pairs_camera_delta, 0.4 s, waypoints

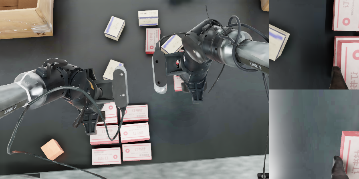R 129 -20 827, 3 31 95, -6 -95 31, 38. L -80 46 814, 19 29 94, 7 95 -31, 38. Camera 853, -4 -31 -95

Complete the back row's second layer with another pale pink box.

R: position x=-6 y=+7 z=+1 rotation rx=+0.0 ry=+0.1 rz=-1.3 grip=-7 | L: position x=-2 y=+3 z=+2 rotation rx=-0.1 ry=-0.1 rz=+0.2 grip=-7
